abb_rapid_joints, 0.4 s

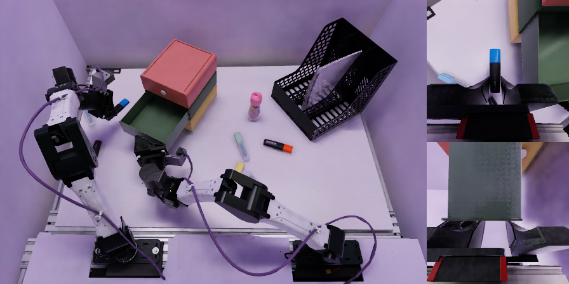R joints 71 154 111 42 61 89, 338 283 105, 98 18 -1, 0 -5 -100, 50. L joints 22 119 97 -42 39 45, 468 406 106, 55 -45 -70, -55 -83 10, 26. Camera -171 25 972, 50 2 -86, 1 -100 -1
T_ROB_R: MoveAbsJ [70.9,154.1,110.6,42.3,60.7,88.6], vmax, fine, tool0;
T_ROB_R: g_MoveTo 49.9;
T_ROB_L: MoveAbsJ [22.4,119.3,96.6,-41.8,39.1,44.7], vmax, fine, tool0;
T_ROB_L: g_MoveTo 26.1;

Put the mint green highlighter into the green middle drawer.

T_ROB_R: MoveAbsJ [73.3,150.4,104.7,47.3,64.1,86.3], vmax, fine, tool0;
T_ROB_R: g_MoveTo 49.8;
T_ROB_L: MoveAbsJ [15.8,102.1,93.3,-46.4,33.1,33.2], vmax, fine, tool0;
T_ROB_L: g_MoveTo 0.0;
